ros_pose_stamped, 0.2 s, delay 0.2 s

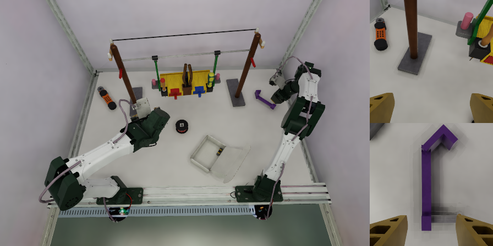R 471 -463 83, 29 27 -92, 72 -70 2, 42. L 303 176 207, 85 23 -48, 32 -94 11, 70. Camera -172 10 950, 50 0 -87, -1 -100 -1
right_pose: {position: {x: 0.4706, y: -0.4628, z: 0.0832}, orientation: {x: -0.902, y: -0.383, z: -0.188, w: 0.070}}
right_gripper: {position: 0.0421}
left_pose: {position: {x: 0.3027, y: 0.1763, z: 0.2072}, orientation: {x: -0.844, y: -0.168, z: -0.509, w: 0.037}}
left_gripper: {position: 0.0700}

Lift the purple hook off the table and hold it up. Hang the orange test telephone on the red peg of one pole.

right_pose: {position: {x: 0.4679, y: -0.4597, z: 0.0638}, orientation: {x: -0.903, y: -0.385, z: -0.172, w: 0.082}}
right_gripper: {position: 0.0408}
left_pose: {position: {x: 0.2833, y: 0.2455, z: 0.1714}, orientation: {x: -0.892, y: -0.179, z: -0.409, w: 0.068}}
left_gripper: {position: 0.0706}
